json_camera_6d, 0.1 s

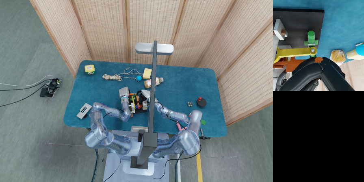R 13 63 1320, -90 35 25, -20 -86 46, 49, tips -35 95 119, -52 132 137, -52 87 95, -55 85 65, -70 83 53. L -53 33 1356, 67 14 73, -25 -88 41, 15, tips 19 102 110, 44 112 136, 38 76 82, 48 74 63, 62 70 51. Camera 1297, 2 -47 -88
{"right": {"position": [0.013, 0.063, 1.320], "rotation": [-0.377, -0.368, -0.850, -0.203, -0.862, 0.464], "gripper": 0.049, "thumb": [-0.035, 0.095, 0.119], "index": [-0.052, 0.132, 0.137], "middle": [-0.052, 0.087, 0.095], "ring": [-0.055, 0.085, 0.065], "little": [-0.070, 0.083, 0.053]}, "left": {"position": [-0.053, 0.033, 1.356], "rotation": [-0.696, 0.457, 0.554, -0.253, -0.878, 0.407], "gripper": 0.015, "thumb": [0.019, 0.102, 0.110], "index": [0.044, 0.112, 0.136], "middle": [0.038, 0.076, 0.082], "ring": [0.048, 0.074, 0.063], "little": [0.062, 0.070, 0.051]}}

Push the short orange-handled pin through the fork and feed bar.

{"right": {"position": [0.013, 0.063, 1.320], "rotation": [-0.377, -0.368, -0.850, -0.203, -0.862, 0.464], "gripper": 0.000, "thumb": [-0.035, 0.094, 0.119], "index": [-0.052, 0.131, 0.136], "middle": [-0.052, 0.087, 0.095], "ring": [-0.055, 0.085, 0.065], "little": [-0.070, 0.083, 0.053]}, "left": {"position": [-0.049, 0.038, 1.357], "rotation": [-0.697, 0.467, 0.544, -0.252, -0.870, 0.424], "gripper": 0.000, "thumb": [0.019, 0.102, 0.111], "index": [0.043, 0.112, 0.135], "middle": [0.038, 0.076, 0.082], "ring": [0.048, 0.074, 0.063], "little": [0.062, 0.070, 0.051]}}
